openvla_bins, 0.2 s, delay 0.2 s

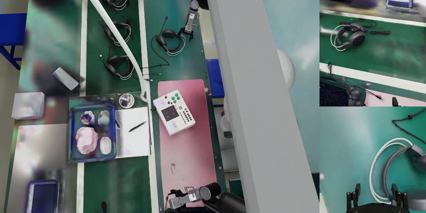R 171 -469 1676, -21 68 70, -96 -27 -2, 68. L 69 481 1234, -62 44 66, -31 -90 31, 69. Camera 1499, 0 -33 -94

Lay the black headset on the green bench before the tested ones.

131 120 119 128 128 128 255 128 128 128 128 128 128 255
